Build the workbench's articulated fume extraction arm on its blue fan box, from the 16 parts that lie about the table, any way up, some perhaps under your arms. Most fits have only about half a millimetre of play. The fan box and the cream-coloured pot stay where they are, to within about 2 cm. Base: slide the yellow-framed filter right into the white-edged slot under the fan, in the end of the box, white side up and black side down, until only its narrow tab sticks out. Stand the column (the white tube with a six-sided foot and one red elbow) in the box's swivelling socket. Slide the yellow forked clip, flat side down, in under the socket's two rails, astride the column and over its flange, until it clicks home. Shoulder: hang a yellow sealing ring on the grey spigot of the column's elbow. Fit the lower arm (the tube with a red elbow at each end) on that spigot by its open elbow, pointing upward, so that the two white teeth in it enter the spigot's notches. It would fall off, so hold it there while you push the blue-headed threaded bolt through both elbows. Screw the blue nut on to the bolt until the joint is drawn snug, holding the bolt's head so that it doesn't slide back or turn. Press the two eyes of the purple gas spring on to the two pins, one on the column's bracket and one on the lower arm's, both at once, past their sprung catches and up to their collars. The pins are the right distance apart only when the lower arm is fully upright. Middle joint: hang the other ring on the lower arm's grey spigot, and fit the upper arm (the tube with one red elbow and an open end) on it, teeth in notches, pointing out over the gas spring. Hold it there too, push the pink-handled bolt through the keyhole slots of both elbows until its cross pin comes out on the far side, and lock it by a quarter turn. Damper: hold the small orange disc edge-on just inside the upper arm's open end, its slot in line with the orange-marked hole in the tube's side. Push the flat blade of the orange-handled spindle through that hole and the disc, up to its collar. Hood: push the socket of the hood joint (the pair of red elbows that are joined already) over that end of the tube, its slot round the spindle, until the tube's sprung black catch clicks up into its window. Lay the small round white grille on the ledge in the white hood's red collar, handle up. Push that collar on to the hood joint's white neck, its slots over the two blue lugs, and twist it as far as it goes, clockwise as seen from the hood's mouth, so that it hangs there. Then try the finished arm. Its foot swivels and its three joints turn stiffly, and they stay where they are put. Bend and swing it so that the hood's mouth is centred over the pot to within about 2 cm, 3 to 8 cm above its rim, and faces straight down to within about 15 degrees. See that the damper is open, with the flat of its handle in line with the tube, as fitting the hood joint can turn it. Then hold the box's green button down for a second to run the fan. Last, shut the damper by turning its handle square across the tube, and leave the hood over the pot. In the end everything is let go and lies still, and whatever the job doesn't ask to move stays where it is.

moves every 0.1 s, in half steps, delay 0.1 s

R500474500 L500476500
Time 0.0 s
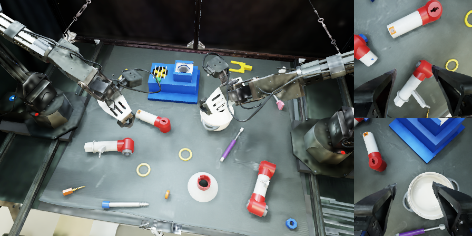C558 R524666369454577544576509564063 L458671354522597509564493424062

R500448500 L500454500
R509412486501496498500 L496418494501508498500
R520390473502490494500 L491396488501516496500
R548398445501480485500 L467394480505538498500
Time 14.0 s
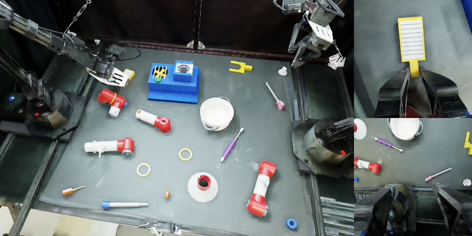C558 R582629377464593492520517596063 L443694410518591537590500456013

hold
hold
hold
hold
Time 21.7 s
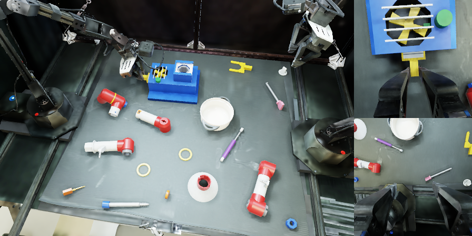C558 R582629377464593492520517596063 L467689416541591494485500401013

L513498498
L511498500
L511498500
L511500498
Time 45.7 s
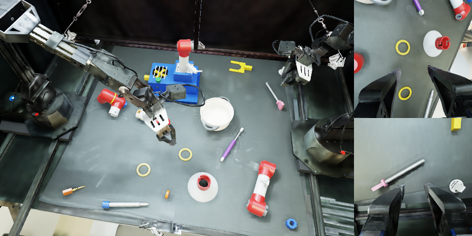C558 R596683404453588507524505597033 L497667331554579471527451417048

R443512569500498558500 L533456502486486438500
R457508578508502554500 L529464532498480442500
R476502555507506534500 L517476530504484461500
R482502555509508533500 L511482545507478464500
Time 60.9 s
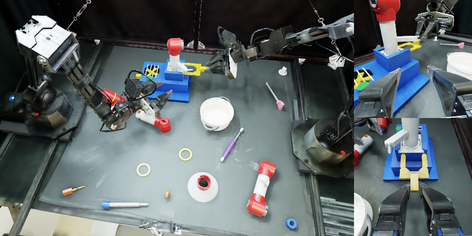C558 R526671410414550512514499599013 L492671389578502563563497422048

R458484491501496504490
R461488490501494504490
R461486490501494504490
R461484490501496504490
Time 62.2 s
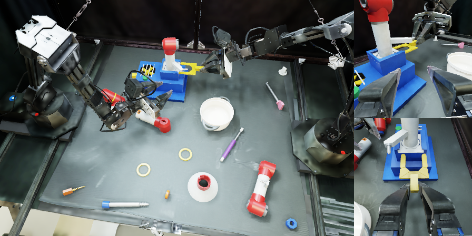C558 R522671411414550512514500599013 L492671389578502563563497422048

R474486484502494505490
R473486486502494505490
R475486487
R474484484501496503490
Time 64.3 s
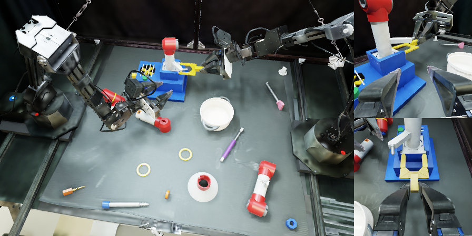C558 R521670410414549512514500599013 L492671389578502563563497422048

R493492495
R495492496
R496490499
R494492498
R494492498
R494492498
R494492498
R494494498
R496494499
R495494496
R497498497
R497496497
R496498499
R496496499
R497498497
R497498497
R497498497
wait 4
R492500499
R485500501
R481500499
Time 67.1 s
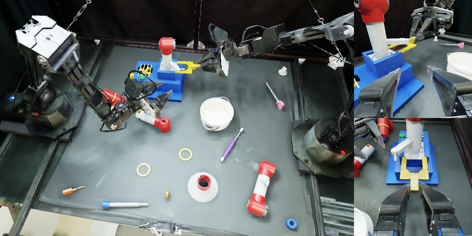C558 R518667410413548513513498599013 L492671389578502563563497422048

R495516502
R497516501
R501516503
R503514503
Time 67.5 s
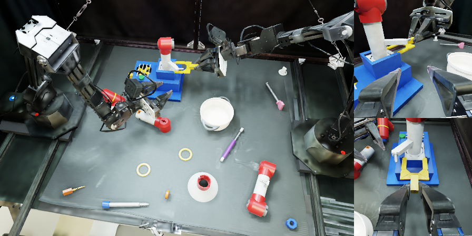C558 R516667410413547513513498599013 L492671389578502563563497422048

R506518502
R506518502
R508516503
R508516503
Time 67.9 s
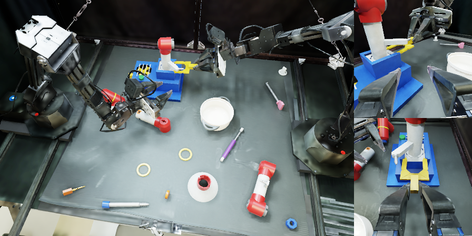C558 R515667410413547512513498599013 L492671389578502563563497422048

R508514503
R508510503
R507508505
R508504503
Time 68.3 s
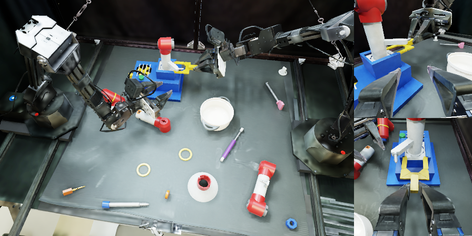C558 R515668410413548512513499599013 L492671389578502563563497422048

R506504502
R506502502
R506502502
R506502502
R503500503
hold
R499502502501498503490
R497502503502494505490
R499502504
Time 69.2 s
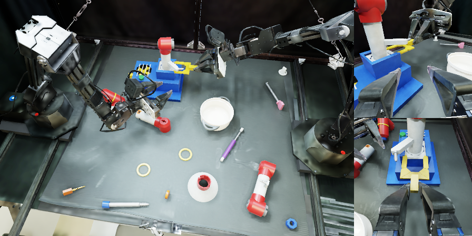C558 R516669410413548511512498599013 L492671389578502563563497422048

hold
R497498503
R496496505
R496496505
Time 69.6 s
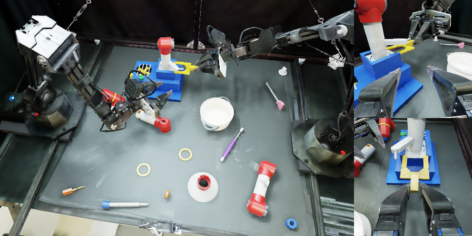C558 R516669410412547510511499599013 L492671389578502563563498422048

R496496505
R498498506
R498498506
R499498504
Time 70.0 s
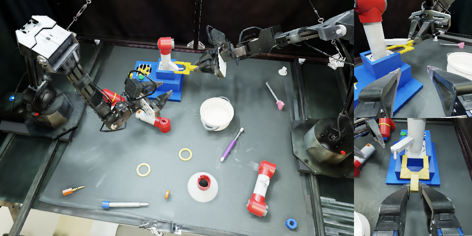C558 R516669410412547510510498599013 L492671389578502563563498422048

R497500503
R497498501
hold
R498498499
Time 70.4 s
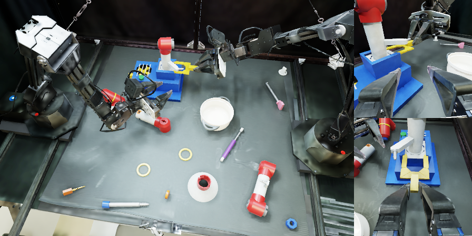C558 R516670410412547510510498599013 L492671389578502563563498422048

R499498497
R499498497
R500496500
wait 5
R498496499
R500496500
hold
R497498501
R493498502
R489498500
R487498502
R489498502
R490498503
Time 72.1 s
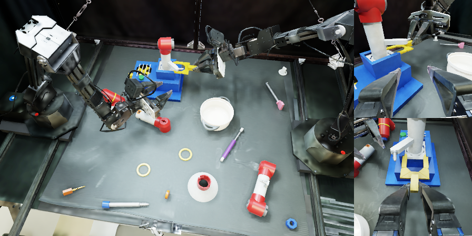C558 R515669410412547510511498599013 L492671389578502563563498422048

R493498502
R493500502
R495500502
R495498502
R496498501
R496500501
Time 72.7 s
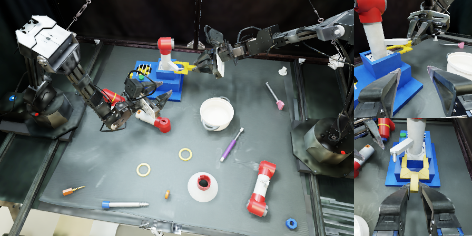C558 R514669411412547510510498599013 L492671389578502563563498422048

hold
hold
hold
hold
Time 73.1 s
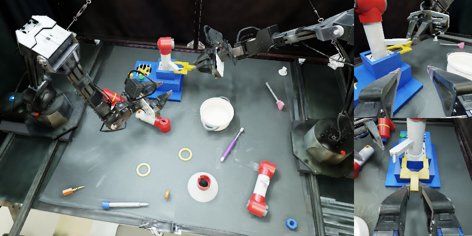C558 R514669411412547510510498599013 L492671389578502563563498422048

R498498499499500497490
R496496499499500496490
R497496497
R499494497
R501496498
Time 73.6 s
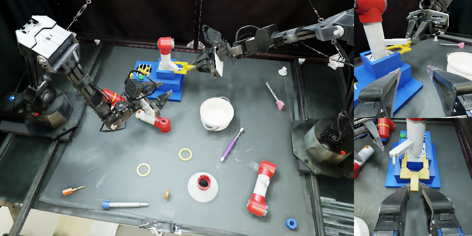C558 R513669411413548510510498599013 L492671389578502563563498422048

R501496498
R502496501
R502496501
hold
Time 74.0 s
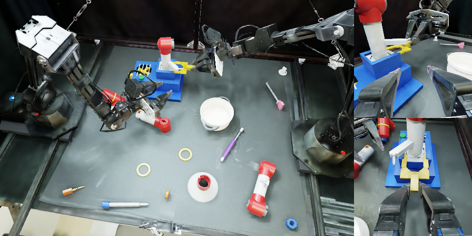C558 R513669411413548510510498599013 L492671389578502563563498422048

R502500501
hold
R502500501
R502502501
R501502498
R501504496
R501502496
R503500497
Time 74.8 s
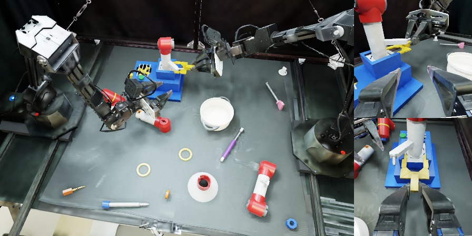C558 R513669411413548510510498599013 L492671389578502563563498422048

R503500499
hold
hold
hold
R504500499
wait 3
R500500500
R496500499
R494500500
R492500499
R493500502
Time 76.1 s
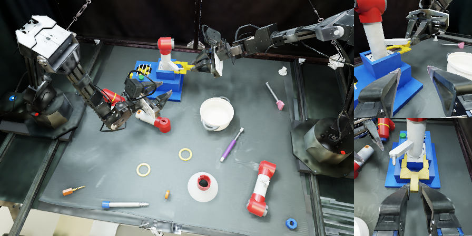C558 R513669411413549510510498599013 L492671389578502563563498422048

R492500499
R491500501
R492500499
R494500500
R496500501
R496502501
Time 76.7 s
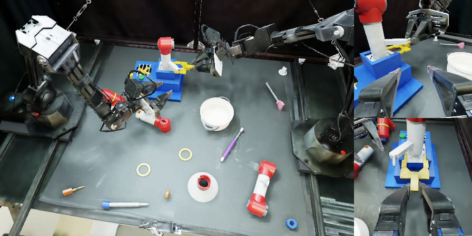C558 R513669411413549510511498599013 L492671389578502563563498422048

hold
hold
hold
hold
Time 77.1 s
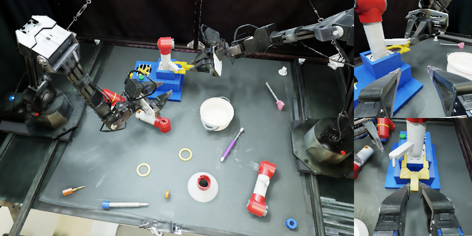C558 R512669411413549510510498599013 L492671389578502563563498422048

L500486500494512494500
L498470499490524488500
L499454497482538481500
L501446492476548478500
L509446488475554482500
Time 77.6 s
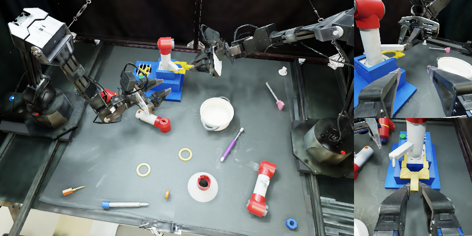C558 R512669411413548510510498599013 L492666388587500549548486413048

L516448485478556485500
L513454488482552491500
L507460488489550496500
L497468490497546503500
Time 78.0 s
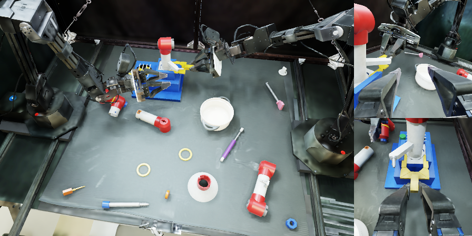C558 R512669411413548510510498599013 L494658386598497519517470406048

L491476497502542507500
L479488505509538512500
L472498511514536516500
L462512522519530524500
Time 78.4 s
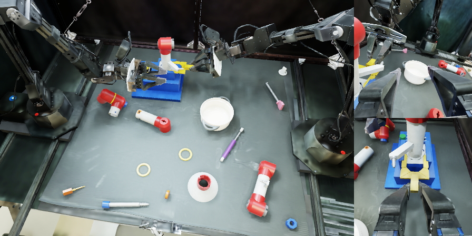C558 R512669411413548510510498599013 L492654386600502493494470405048

L456522533524526528500
L451532548528520534500
L448540560531516537500
L458542570531510537500
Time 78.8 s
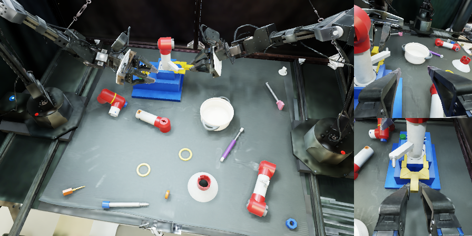C558 R512669411413548510510498599013 L482660391595522479483479404048

L469540574530506534500
L484534579527502531500
L493530585526500529500
L500526587525496526500
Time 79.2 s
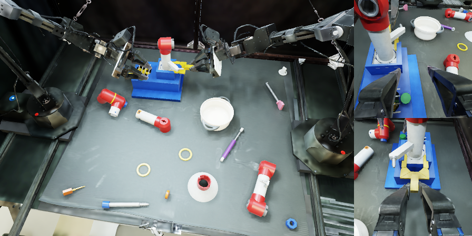C558 R512669411413548510510498599013 L476668403587545480482491402048

L506526589523494523500
L521524561515494512500
L533522531507496505500
L529512515
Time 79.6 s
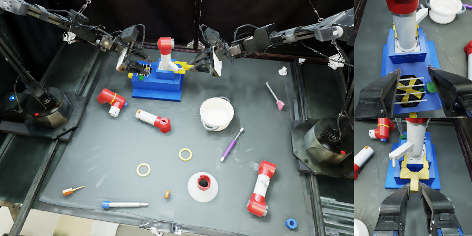C558 R512669411413548510510498599013 L477673414581558487485500401048

L521502508
L513494511
L511494510
L511494510
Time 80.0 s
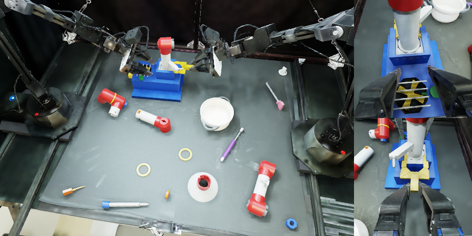C558 R512669411413548510510498599013 L478675414580558487485500401048

L509494510
L508494507
L505498504
L503498503
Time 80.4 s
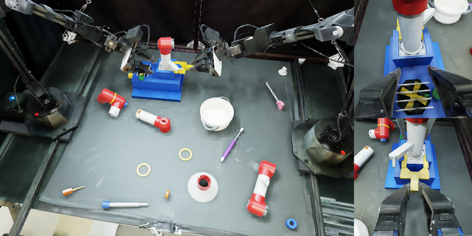C558 R512669411413548510510498599013 L479674415581558488486500401048

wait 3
L503500499
L505500498
L507500498
L509498499
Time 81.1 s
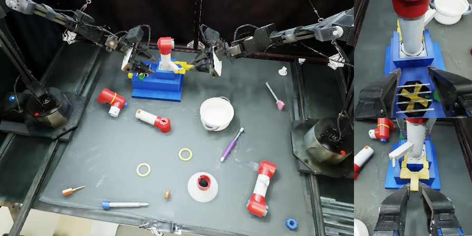C558 R512669411413548510510498599013 L480674415581558488485501401048

L506500500
L507500498
R500500500500498500490 L507500498
L508498501
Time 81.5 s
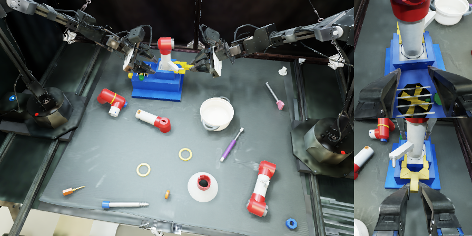C558 R512669411413548510510498599013 L482674415581558488485501401048

L508500501
L509498499
L512498496
R501500503499500497490 L514496497
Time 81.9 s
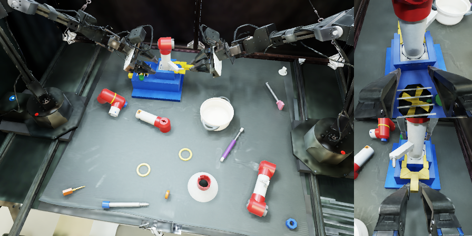C558 R512669411413548510510498600013 L482675415580558489486501401048

L515496495
L517494493
L513496492
L513494492
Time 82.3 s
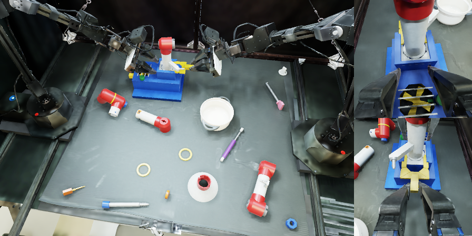C558 R512669411413549509509498600013 L483675416580559489486501401048

L512494491
L512494491
L512494491
L512494491
L512494491
L512494491
L510494491
L512492491
L512494491
L510494491
L512494491
L514494490
L516494491
L519494490
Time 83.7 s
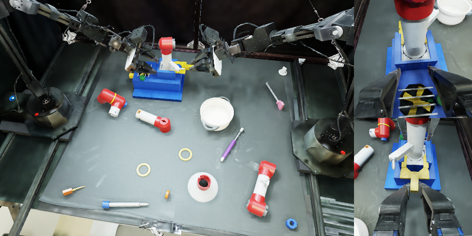C558 R512669411414549509509498600013 L483675416580559489486501401048

L519492490
L521492489
L521492489
L521492489
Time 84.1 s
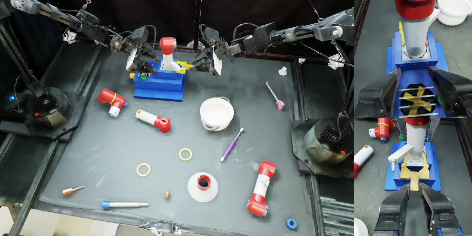C558 R512669411414549509510498600013 L484675416580559490486502401048

L522492487
L522492487
R501500498500498500490 L522492487
L522492487
